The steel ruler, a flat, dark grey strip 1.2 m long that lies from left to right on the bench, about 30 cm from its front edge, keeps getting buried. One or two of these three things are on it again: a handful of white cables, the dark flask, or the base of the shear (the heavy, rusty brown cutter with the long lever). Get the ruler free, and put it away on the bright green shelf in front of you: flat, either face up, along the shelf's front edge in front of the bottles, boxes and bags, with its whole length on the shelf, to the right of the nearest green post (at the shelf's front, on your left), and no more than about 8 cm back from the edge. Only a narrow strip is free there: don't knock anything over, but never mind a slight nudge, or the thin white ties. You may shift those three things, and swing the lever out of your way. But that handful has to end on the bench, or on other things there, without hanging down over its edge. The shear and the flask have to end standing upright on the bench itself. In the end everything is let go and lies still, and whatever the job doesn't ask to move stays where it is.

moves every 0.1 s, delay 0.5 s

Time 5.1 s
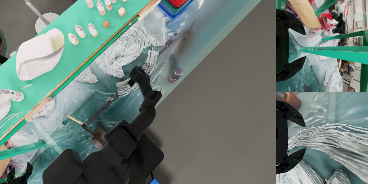C580 R512861360524593529423500563095e514747276 L296808183469557576593500537095e402768126

R502508497
R501506498
R501507497
R501508497
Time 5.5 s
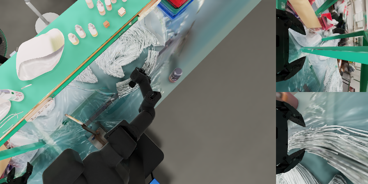C580 R514864358523593529423500563095e512748275 L296808183469557576593500537095e402768126

R501509496
R501508495
R501505496499500499460
R501503496499500499460
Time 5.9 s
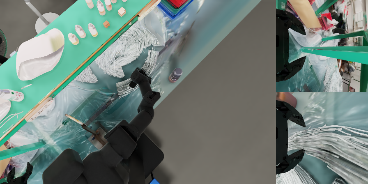C580 R515867358523593530423499564095e511749276 L296808183469557576593500537095e402768126

R501502496499500499460
R501502495499500500460
R501502495499500500460
R501503495499500500460
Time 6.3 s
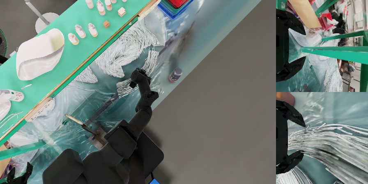C580 R515869358523593530423499564094e508749277 L296808183469557576593500537095e402768126

R501503495
R501503495
R501503495
R501503495
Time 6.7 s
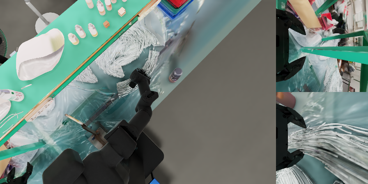C580 R515868358524592530423500564085e508749277 L296808183469557576593500537095e402768126

R501503495
R501503495
R501503495
R501503495
R501503495
R501503495
R501503495
R501503495
R501503495
R502493495
R502484494
R512485485500500500460
R523490473500500499460
R532499461498500498460
R500500500500500500460
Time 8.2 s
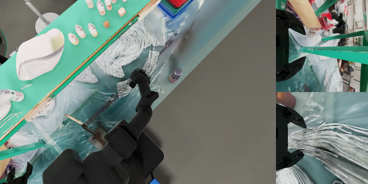C580 R515868358524592530423500564083e509749276 L296808183469557576593500537095e402768126

R500500500500500500460
R497497499501500501460
R504500493500500500465
R504504493498500499484
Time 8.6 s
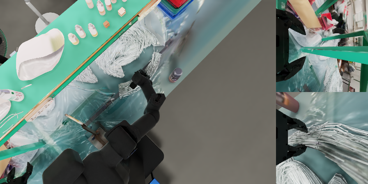C580 R517861355522592532423496564048e520747271 L296808183469557576593500537095e402768126

R505506491
R503506491
R503505491
R503505492
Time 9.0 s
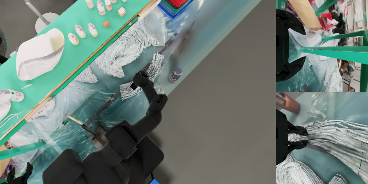C580 R517859355522591534423495564009e523746269 L296808183469557576593500537095e402768126

R503505492
R501493490
R499482489
R486478496498501501500
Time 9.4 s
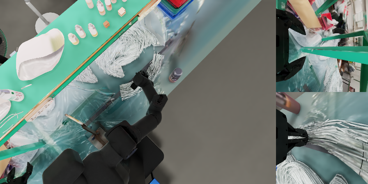C580 R518859355522592534423495564000e524745269 L296808183469557576593500537095e402768126

R475477505497503501500
R465487511496504502500
R461495515496504502500
R467500511496503502500
R474512509498502502500
R481525507498503502500
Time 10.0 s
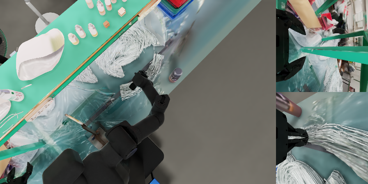C580 R515853352523593529424499565000e526744268 L296808183469557576593500537095e402768126

R488530498
R496526495
R507516487
R511507481
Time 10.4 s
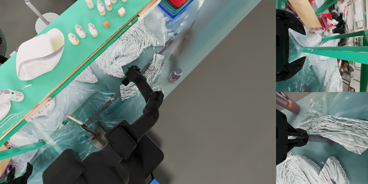C580 R503852356523595523428501569000e518746273 L296808183469557576593500537095e402768126

R515501480
R518500480
R520501478
R520501477
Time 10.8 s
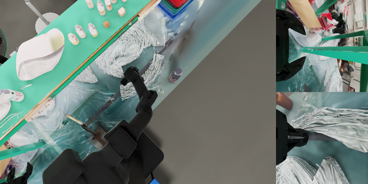C580 R500862355522595521429501570000e509750275 L296808183469557576593500537095e402768126

R515501484
R513501486
R511500487
R512501487
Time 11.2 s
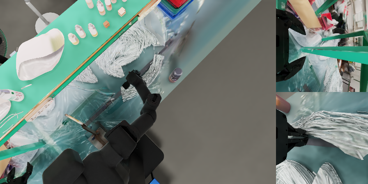C580 R503863350521595522429500570000e515750271 L296808183469557576593500537095e402768126

R510501489
R508501491
R507501492
R507501492
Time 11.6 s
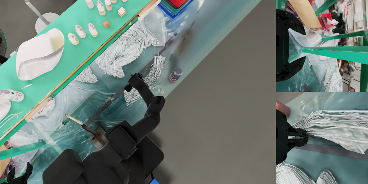C580 R508863343521595521429500570000e522749266 L296808183469557576593500537095e402768126

R507501492
R507501492
R507501493
R505500495
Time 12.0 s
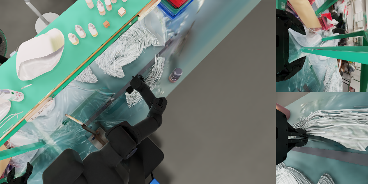C580 R510863340521595521429500570000e525748264 L296808183469557576593500537095e402768126

R504500497
R503500498
R502500498
R502500498
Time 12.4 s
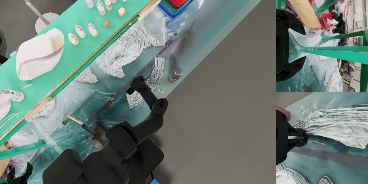C580 R512863338521595521429500570000e526748263 L296808183469557576593500537095e402768126

R502501498
R502501499
R502500499
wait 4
R500499511503500499500
R501498521505500498500
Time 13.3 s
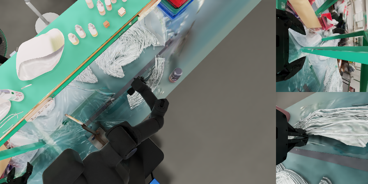C580 R513863337522595521429501570000e527747262 L296808183469557576593500537095e402768126

R501498532507500499500
R500497538509499499500
R500497529507500499500
R504498526507500500500
R510499531508500500500
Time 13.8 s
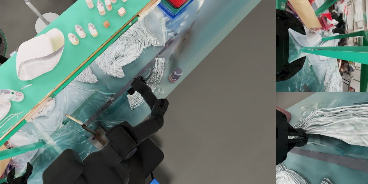C580 R514863339524595523429501570000e526748263 L296808183469557576593500537095e402768126

R510499525506501500500
R511499524507501500500
R515500525508500499500
R512500517505500499500
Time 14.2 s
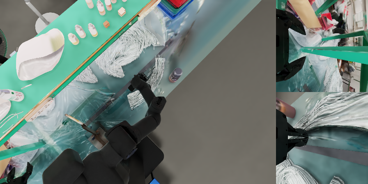C580 R516862351526591532429495570000e522749266 L296808183469557576593500537095e402768126

R509499503
R511499494
R511499494
R508498495
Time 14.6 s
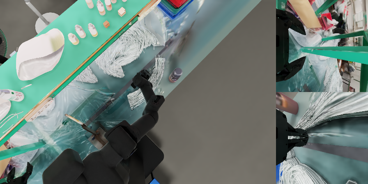C580 R523862361527587541429489570000e518749269 L296808183469557576593500537095e402768126

R506499494
R508499492
R506500493
R505500495
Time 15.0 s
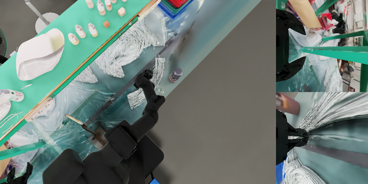C580 R528863361527586543429488570000e519749269 L296808183469557576593500537095e402768126

R504500496
R504500496
R504500495
R504500495
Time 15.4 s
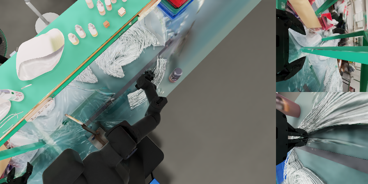C580 R531862359527586543429487569000e522748267 L296808183469557576593500537095e402768126

R502500497
hold
hold
hold
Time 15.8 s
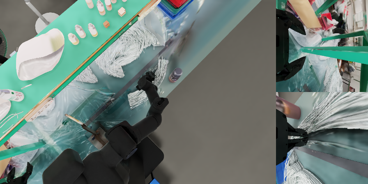C580 R533862357527586543429487569000e524748266 L296808183469557576593500537095e402768126

hold
R490496502500500502514
R481492504498500502506
R472487505495499503508
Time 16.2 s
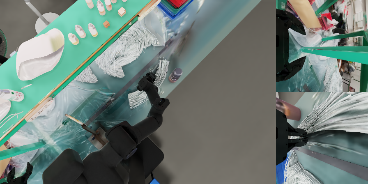C580 R534862356527586543429488569000e525747265 L296808183469557576593500537095e402768126

R465484506494499505505
R470485507496499504500
R470487502495499504518
R466487496492499505517
R468486498494498506512
R468486497494499506523
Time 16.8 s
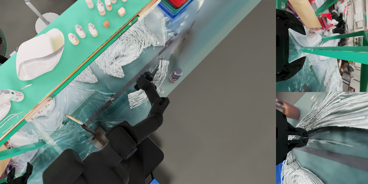C580 R528861355526589539430490570005e526747265 L296808183469557576593500537095e402768126

R468487492492499505519
R468488494493499505514
R473488497494499504521
R477490497495499504517
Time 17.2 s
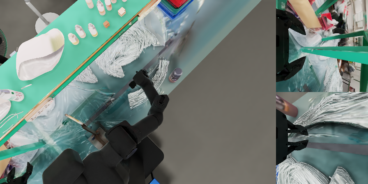C580 R514855353519594529430493571023e526745268 L296808183469557576593500537095e402768126

R480491499497499503512
R484493499497499502505
R486495499498499502500
R491497500
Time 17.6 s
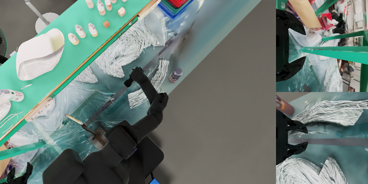C580 R503851349513598517430496571044e525744270 L296808183469557576593500537095e402768126

R492497499499500501507
R492497499498500502507
R491497500498500502505
R493497500
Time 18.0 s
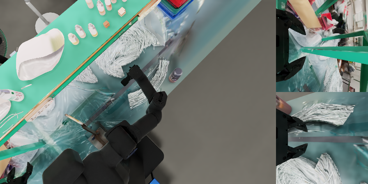C580 R496848347509599512429498571058e524744272 L296808183469557576593500537095e402768126

R492497499499499501500
R492498499
R494499500
R496499501
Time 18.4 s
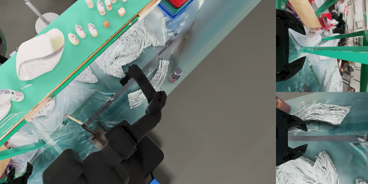C580 R494848346507599509429499571064e523744272 L296808183469557576593500537095e402768126

R497500500
R498499500
R498499500
R498500501
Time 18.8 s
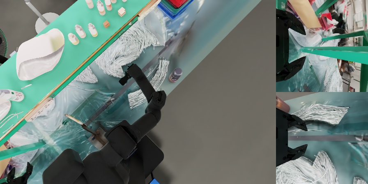C580 R492847346507599508429499571065e522744273 L296808183469557576593500537095e402768126

hold
hold
hold
hold
R500511500
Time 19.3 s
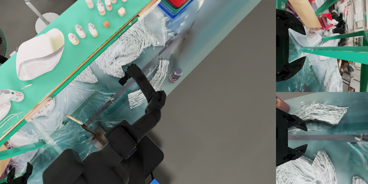C580 R491847346506599508429499570065e522744273 L296808183469557576593500537095e402768126

R500522500
R498528499499500501500
R497525500
R498520502
R498515502
R498512501
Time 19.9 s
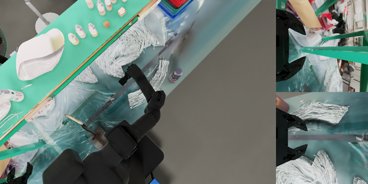C580 R492850346506599508429499570065e521745273 L296808183469557576593500537095e402768126

R498510501
R499509501
R499507501
R499504501
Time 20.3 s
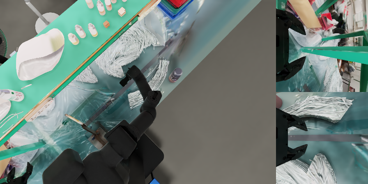C580 R492859346506600507429499570065e514747275 L296808183469557576593500537095e402768126

R499504500
R499506501
R499507500
R498505501
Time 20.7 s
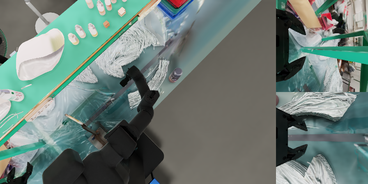C580 R491863346506600507429499570065e510748277 L296808183469557576593500537095e402768126

R499502501499500500460
R499500501500500500460
R499499501500500500460
R499502499500500500460
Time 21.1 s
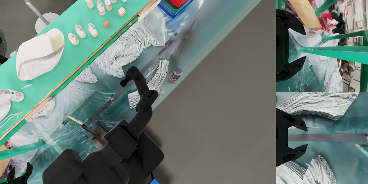C580 R491866346506600507429499570065e508749277 L296808183469557576593500537095e402768126

R499502499500500500464
R499502498500500500464
R499502498500500500464
R499502498
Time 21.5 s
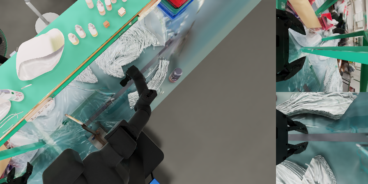C580 R491866347506600507429500570038e506749278 L296808183469557576593500537095e402768126

R499502498
R499502498
R499502498
R499502498
R499502498
R499502498
R499502498
R499502498
R499502498
R499502498
R499502498
R499502498
R499490498
R499478498
R502473502
R505473505
R504484503
R503494503
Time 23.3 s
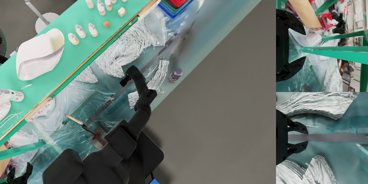C580 R491866346506600506429500570036e507748278 L296808183469557576593500537095e402768126

R502498502
R501498503
R500497503
R500497503
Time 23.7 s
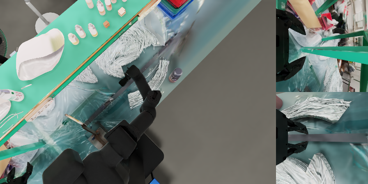C580 R490857345506600506428500570036e515747275 L296808183469557576593500537095e402768126

R501498503
R501499502
hold
hold
hold
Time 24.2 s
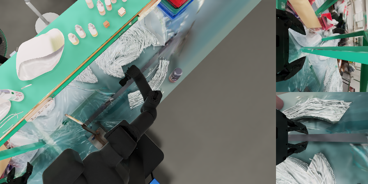C580 R491856345506600506428500570036e516747275 L296808183469557576593500537095e402768126

R508495509
R517491517
R523486524
R523485525
R523484526
R514489517
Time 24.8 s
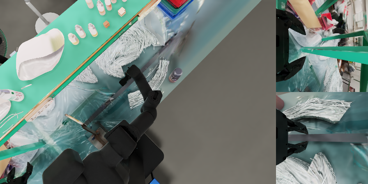C580 R492856346506600506428500570036e515746276 L296808183469557576593500537095e402768126

R510474516
R509459517
R509446519502500501490
R504443514
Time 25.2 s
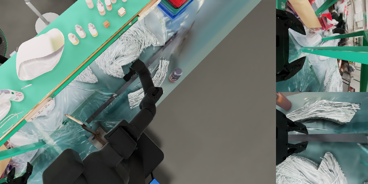C580 R500851355506600506428500570036e514742281 L296808183469557576593500537095e402768126

R501444507
R501445505
R495445503502500501490
R492445500503500502490
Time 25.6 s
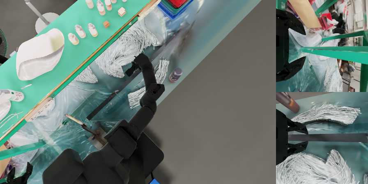C580 R504838361505600506429499570036e516736285 L296808183469557576593500537095e402768126

R487448493503499502490
R483450490504499502490
R477453485505499504490
R473456481505500505490
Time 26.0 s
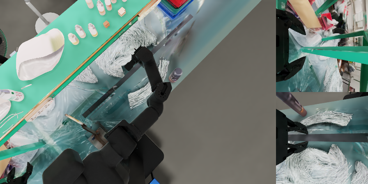C580 R503815365504600508429497571036e525729283 L296808183469557576593500537095e402768126

R471458479505500506490
R469458479505499506490e511498487
R469458479505499506490e512492491
R471458478506499504490
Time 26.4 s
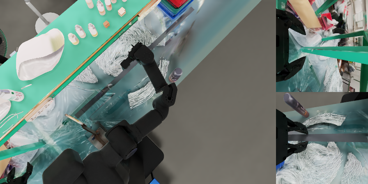C580 R496792363500599513429491570036e533725279 L296808183469557576593500537095e402768126

R470458478506500504490
R468457479506499505490e505490500
R468455481506499506490e506483503
R470456481506499505490
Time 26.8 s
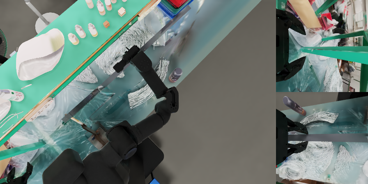C580 R485776356492598519431481570036e536727273 L296808183469557576593500537095e402768126

R470457481506499504490
R468455483506499505490
R467454493505499504490
R467455502504500503490
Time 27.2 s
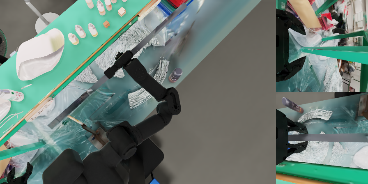C580 R471757346485595527433470568036e538725272 L296808183469557576593500537095e402768126

R469459514503500501490e489447528
R472463523e487442525
R482473524
R488482520
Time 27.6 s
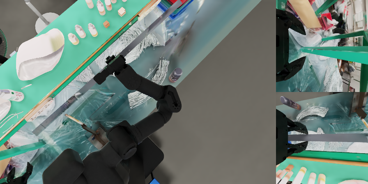C580 R459739339478592533435461565036e537718277 L296808183469557576593500537095e402768126

R494491511
R498497505
hold
hold
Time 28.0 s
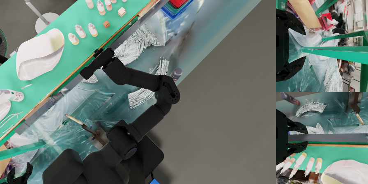C580 R447724343476591535436458564036e533700287 L296808183469557576593500537095e402768126

hold
hold
hold
hold
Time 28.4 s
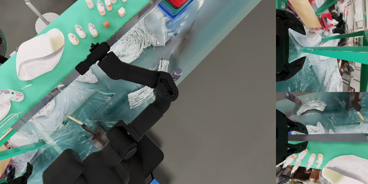C580 R444721347477591535435458564036e530694289 L296808183469557576593500537095e402768126

R495501509502500501490
R489503518504499504490
R485505524505499505490
R485506525505500505490
R491505516503500503490
R493507512
R492507513499500499490
R494506512
R497507506495500494490
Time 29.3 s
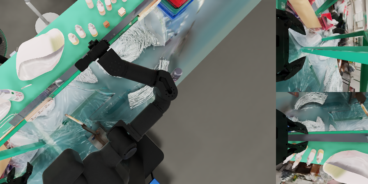C580 R439721355470586541438450560036e529692290 L296808183469557576593500537095e402768126

R500510501491500491490
R500505501495500493490
R501504500496500495490
R501507499495500495490
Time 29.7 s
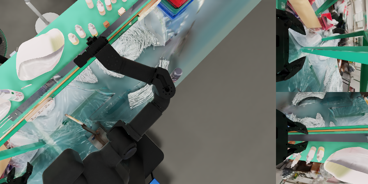C580 R436724361469585542439448560036e527688292 L296808183469557576593500537095e402768126

R501506500497500496490
R501506500
R500507499
R500508500
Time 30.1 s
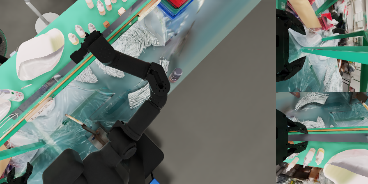C580 R435726362477591535435459564036e522681294 L296808183469557576593500537095e402768126

R500505499
R501503499
hold
hold
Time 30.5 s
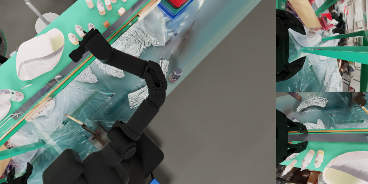C580 R435728362480593532433464565036e519679295 L296808183469557576593500537095e402768126

hold
R500501499499501500514
R500501499499501500514
R500501499500500500513
